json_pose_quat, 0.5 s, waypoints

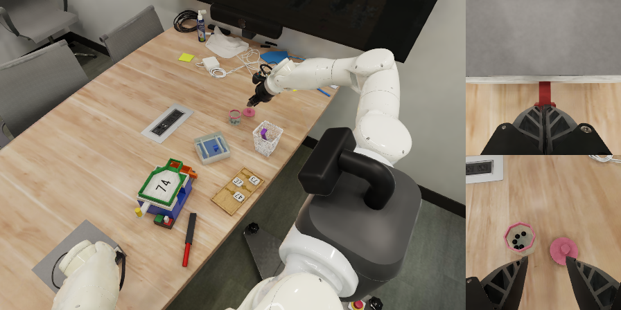R 489 -531 119, 57 -5 -82, -10 -100 0, 39. L 466 329 84, 32 0 -95, -1 -100 0, 0. Camera 31 322 956, 34 -52 -78, -83 -56 1
{"right": {"position": [0.489, -0.531, 0.119], "rotation": [0.013, 0.953, -0.048, 0.297], "gripper": 0.039}, "left": {"position": [0.466, 0.329, 0.084], "rotation": [0.001, -0.987, 0.003, -0.160], "gripper": 0.000}}

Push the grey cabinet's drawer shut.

{"right": {"position": [0.491, -0.556, 0.097], "rotation": [0.022, 0.953, -0.070, 0.294]}, "left": {"position": [0.468, 0.328, 0.085], "rotation": [0.000, -0.987, 0.002, -0.162]}}
